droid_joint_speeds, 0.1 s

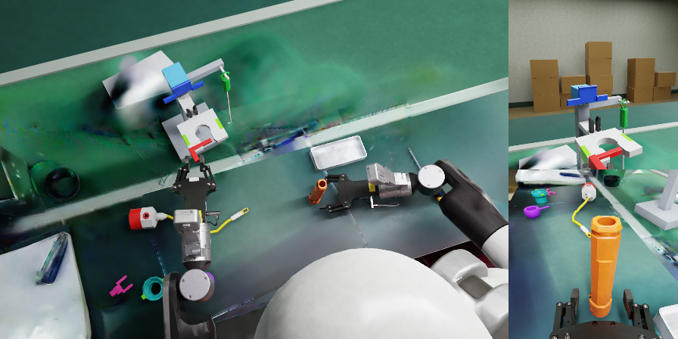R joints -35 45 10 -93 30 -18 57, 295 -246 49, 46 83 -31, 88 -48 1, 57. L joints 4 10 28 -117 -7 18 2, 468 9 245, 89 -46 -1, -46 -89 0, 23. Camera 153 50 1059, 28 -17 -95, -52 -86 0

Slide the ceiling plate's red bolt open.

[0.07, -0.02, -0.06, 0.01, -0.03, 0.01, -0.02, 0.18, 0.03, 0.07, -0.09, -0.04, -0.06, -0.01, -0.06, 0.68]
